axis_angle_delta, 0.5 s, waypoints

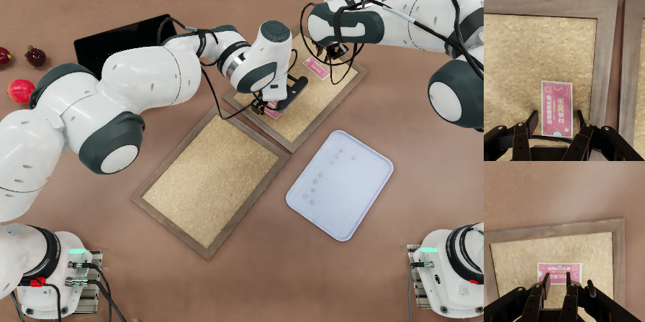R 618 -237 61, 0 0 -100, -72 -69 0, 29. L 469 -55 12, 0 0 -100, -77 64 0, 63. Camera -91 12 1038, 34 1 -94, 0 -100 -1

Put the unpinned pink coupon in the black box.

right gripper: 2.9
left position: -0.2 0.2 0.3; rotation: 0.35 0.68 -0.65 0.7; gripper: 0.7
